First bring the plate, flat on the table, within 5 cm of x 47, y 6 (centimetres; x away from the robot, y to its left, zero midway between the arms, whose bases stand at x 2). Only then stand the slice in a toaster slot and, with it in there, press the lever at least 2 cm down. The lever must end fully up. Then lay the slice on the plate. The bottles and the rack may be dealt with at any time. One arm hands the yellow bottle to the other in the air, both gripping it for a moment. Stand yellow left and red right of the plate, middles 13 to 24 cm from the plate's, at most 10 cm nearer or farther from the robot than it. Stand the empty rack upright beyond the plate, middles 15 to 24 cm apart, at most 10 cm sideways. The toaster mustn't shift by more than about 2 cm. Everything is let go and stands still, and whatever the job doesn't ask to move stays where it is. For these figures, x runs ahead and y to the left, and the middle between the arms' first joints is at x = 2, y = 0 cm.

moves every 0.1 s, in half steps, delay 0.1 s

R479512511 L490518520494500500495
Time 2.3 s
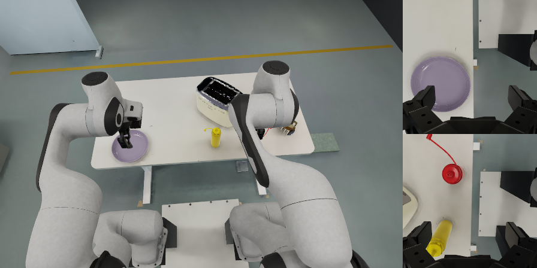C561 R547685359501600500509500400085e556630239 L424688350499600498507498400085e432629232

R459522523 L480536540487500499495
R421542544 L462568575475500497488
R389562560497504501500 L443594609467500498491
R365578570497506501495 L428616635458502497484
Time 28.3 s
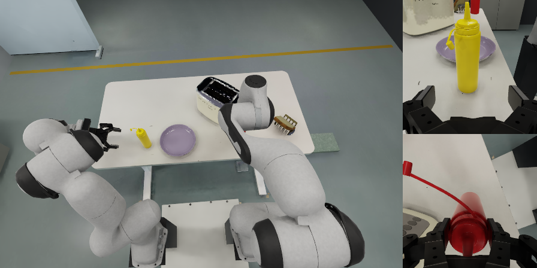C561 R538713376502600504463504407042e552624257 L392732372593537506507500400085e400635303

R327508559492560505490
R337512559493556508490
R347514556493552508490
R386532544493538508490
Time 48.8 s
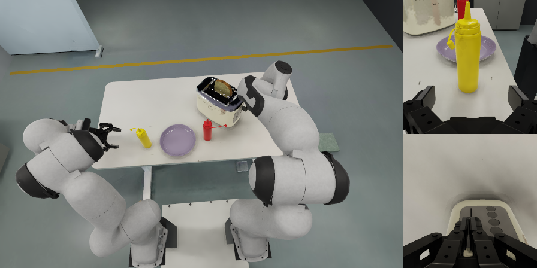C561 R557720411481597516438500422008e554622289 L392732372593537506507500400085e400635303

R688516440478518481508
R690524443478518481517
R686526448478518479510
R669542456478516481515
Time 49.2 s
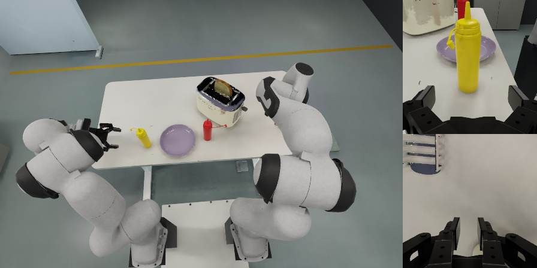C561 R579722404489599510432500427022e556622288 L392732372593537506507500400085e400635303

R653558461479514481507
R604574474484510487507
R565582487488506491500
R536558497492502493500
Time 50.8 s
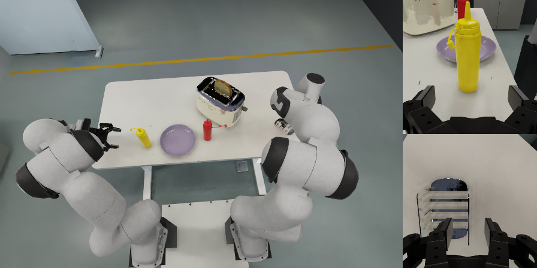C561 R606738398500600500425500433038e563625298 L392732372593537506507500400085e400635303

hold
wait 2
R498522506
R496546509
R499564508
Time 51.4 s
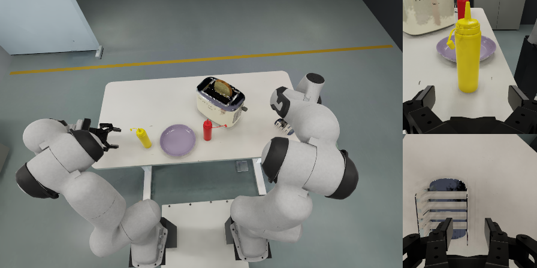C561 R605738397499600499425499433038e563625298 L392732372593537506507500400085e400635303

R501580509
R503566510
R503546508
R502526507504500500462
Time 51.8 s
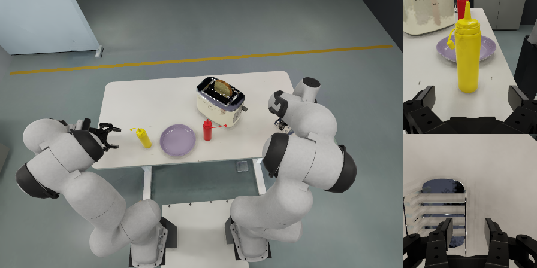C561 R605746397499600497426498433038e564626302 L392732372593537506507500400085e400635303

R502514507505500498462
R502510507505500498466
R502510507504500500475
R501510503504500500484
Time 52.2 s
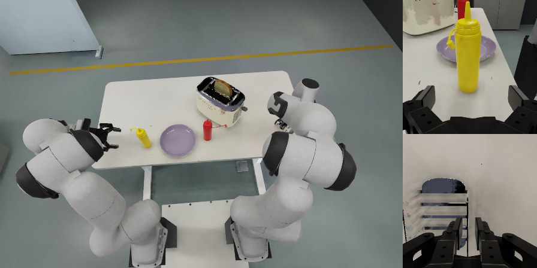C561 R605747398499600498426498433017e565627303 L392732372593537506507500400085e400635303

R500510500502500501493
R500508500
R498508499
R498508499
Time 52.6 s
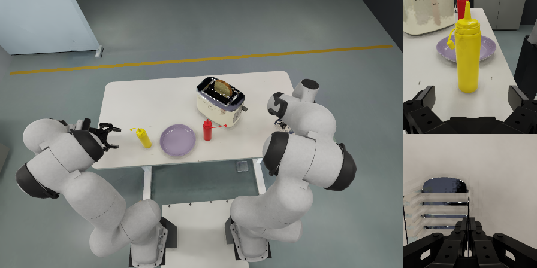C561 R605747399500600500426500433002e564626303 L392732372593537506507500400085e400635303

R498508499
R499508497
R499508497
R499508497
R499484497
R499458497
R499434497
R497410497
R496418499
R497438497
R495462496
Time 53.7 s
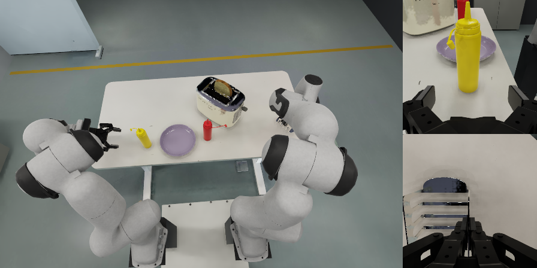C561 R606739399500600501426501433002e563625300 L392732372593537506507500400085e400635303

R496478494
R496484494
R498484495
R499484497
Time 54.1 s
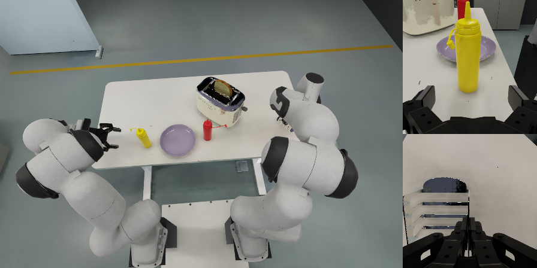C561 R605738399500600500426500433002e563625298 L392732372593537506507500400085e400635303

R500486500
R499490502
R498494499
R498500499
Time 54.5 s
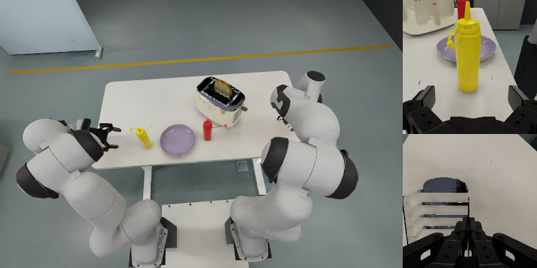C561 R605736399500600499426499433002e563625298 L392732372593537506507500400085e400635303

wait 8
R482482497
R463462496
R428424491
R401392489
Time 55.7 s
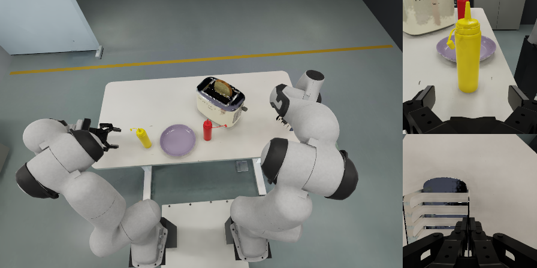C561 R603734398499600499426498432002e562624296 L392732372593537506507500400085e400635303

R381366486
R372354482
R370352482
R372356482
